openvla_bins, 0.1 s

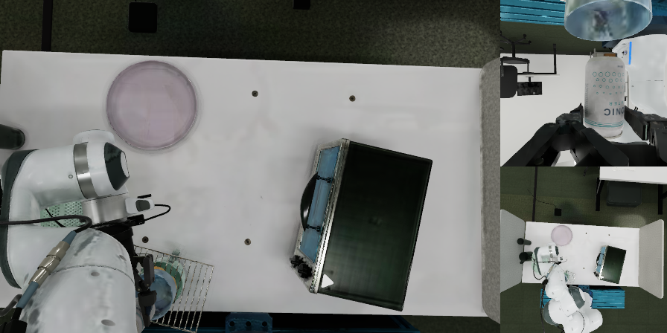R -240 322 625, 21 98 3, 98 -21 1, 57. Camera 935, 3 -4 -100

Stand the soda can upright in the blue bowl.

128 128 135 127 128 128 55
